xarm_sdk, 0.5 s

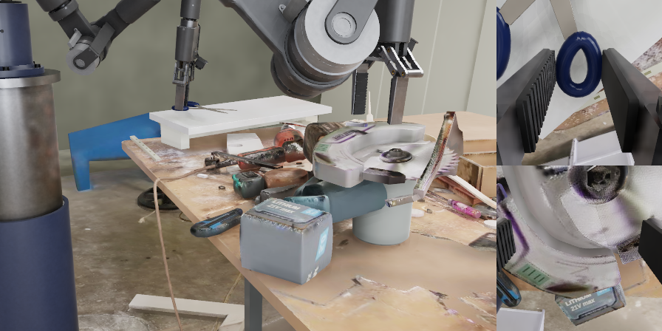R 456 -426 193, -3 0 -100, -3 -100 0, 74. L 445 293 117, -9 11 -99, -61 -79 -3, 29. Camera -109 -1064 348, 47 84 -26, 88 -48 0
right.set_servo_cartesian([456.0, -426.2, 193.1, -179.8, 1.9, -1.7])
right.set_gripper_position(845)
left.set_servo_cartesian([444.9, 292.5, 117.2, -178.3, 7.8, -37.5])
left.set_gripper_position(331)

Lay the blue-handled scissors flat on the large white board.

right.set_servo_cartesian([457.3, -428.2, 194.1, -179.8, 1.8, -1.7])
left.set_servo_cartesian([451.4, 313.9, 119.9, -177.8, 8.5, -41.0])
left.set_gripper_position(0)
